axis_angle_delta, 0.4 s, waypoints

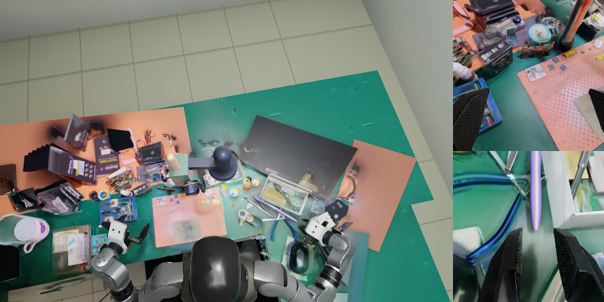R 150 -306 52, 47 55 -69, 84 -53 15, 24. L 164 279 152, 76 -32 -57, -35 -93 7, 82. Camera 78 -13 1127, 32 -2 -95, -2 -100 1

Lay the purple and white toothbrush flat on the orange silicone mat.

right position: 2.6 3.0 -3.8; rotation: 0.37 -0.48 -0.80 0.5; gripper: 2.3
